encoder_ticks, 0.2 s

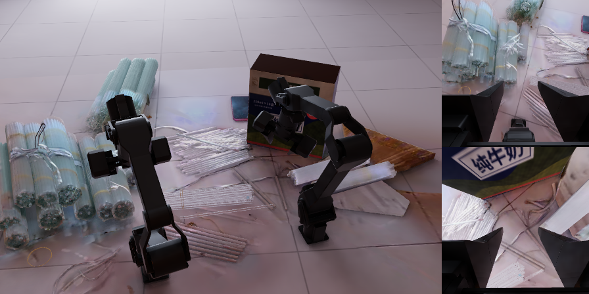R joints 3 69 52 -52 4 52, 261 -219 114, 35 -5 -94, -73 -64 -24, 61. L joints 6 40 62 -76 0 1, 161 235 230, 58 5 -81, 8 -100 0, 59. Camera -703 251 945, 75 -22 -62, -28 -96 0
2077,2836,2634,1457,2090,2643,61,2113,2499,2750,1181,2051,2058,59

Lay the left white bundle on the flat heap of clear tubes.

2206,2931,2698,1489,2090,2675,62,2097,2507,2751,1181,2042,2045,60
